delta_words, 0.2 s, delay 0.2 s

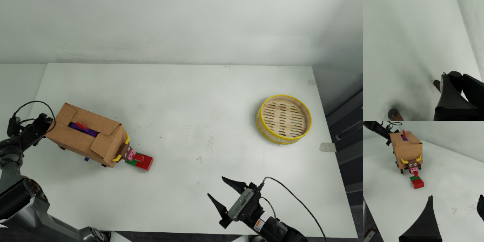R 99 684 100, -68 35 64, 69 0 73, 60. L -562 838 391, 1 66 75, 49 -66 57, 22. Camera 943, -1 91 43, 100 2 0

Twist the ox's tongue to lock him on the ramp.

R right 0 close 1 L right 41 up 9 near 16 tipaway 1 tipleft 2 close 22
